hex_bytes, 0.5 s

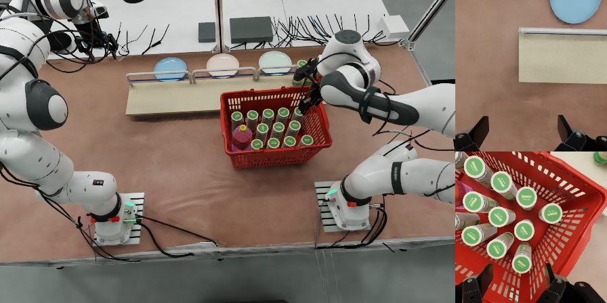R 314 844 599, -3 100 2, 82 1 57, 71. L -535 767 811, 0 100 -9, 100 0 8, 89. Camera 1165, -2 90 44, 100 2 0

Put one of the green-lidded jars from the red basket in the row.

6E76428007F480067A363800800800800800800000
